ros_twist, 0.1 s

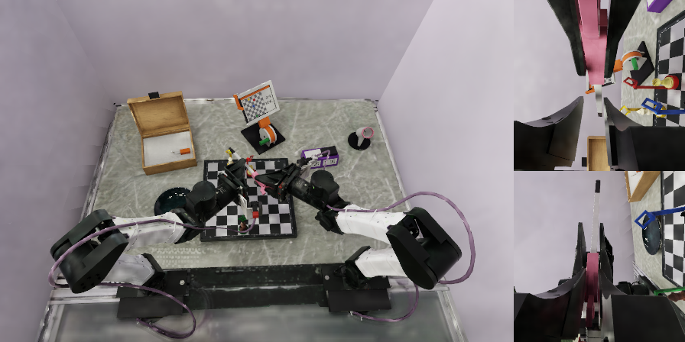R 250 -21 208, 59 80 -11, -17 -1 -99, 14. L 292 30 207, 68 -73 -9, -14 -1 -99, 26. Camera -173 22 953, 52 -4 -86, -4 -100 2

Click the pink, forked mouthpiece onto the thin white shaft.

right_twist: {linear: {x: 0.004, y: -0.002, z: -0.001}, angular: {x: 0.00, y: 0.00, z: 0.00}}
right_gripper: {position: 0.000}
left_twist: {linear: {x: 0.000, y: 0.000, z: 0.000}, angular: {x: 0.00, y: 0.00, z: 0.00}}
left_gripper: {position: 0.026}
